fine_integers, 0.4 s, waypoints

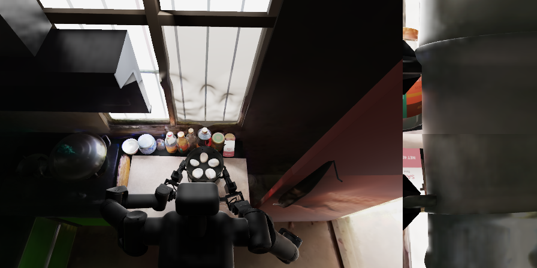R 382 -163 149, 95 30 2, 0 -7 100, 13. L 440 95 146, 92 -40 -1, -2 -2 -100, 13. Camera -93 -10 1470, 49 0 -87, 1 -100 1
38205,-16347,14919,10890,13895,14904,1283,44006,9476,14624,-10164,15075,-15113,1281

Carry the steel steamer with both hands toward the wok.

38286,-14821,19308,10709,14023,15141,0,43716,11058,19122,-10200,14905,-15080,0
